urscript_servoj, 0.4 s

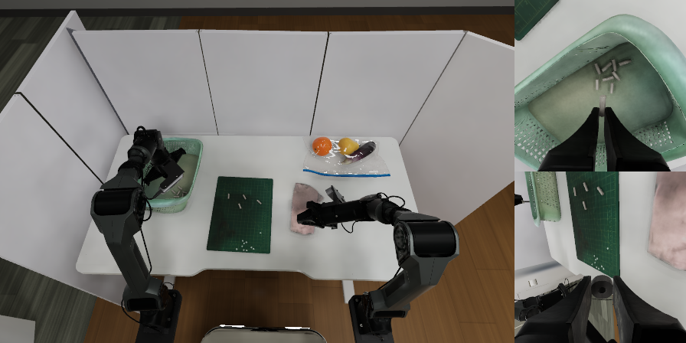R joints 1 96 -37 73 55 -47, 256 -119 120, 9 80 -60, -8 -59 -80, 21. L joints 6 113 -87 0 64 135, 404 331 127, 7 -1 -100, -76 65 -6, 5. Camera -131 -2 993, 54 3 -84, 3 -100 -2
servoj([0.0125, 1.6739, -0.6432, 1.2749, 0.9531, -0.8149]) # right
rq_move(202) # right
servoj([0.1102, 1.9642, -1.5148, -0.0072, 1.1095, 2.3593]) # left
rq_move(243) # left

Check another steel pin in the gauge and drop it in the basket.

servoj([0.0078, 1.6729, -0.6463, 1.2728, 0.9527, -0.8099]) # right
rq_move(255) # right
servoj([0.0048, 1.8902, -1.5050, 0.0156, 1.1408, 2.2550]) # left
rq_move(203) # left
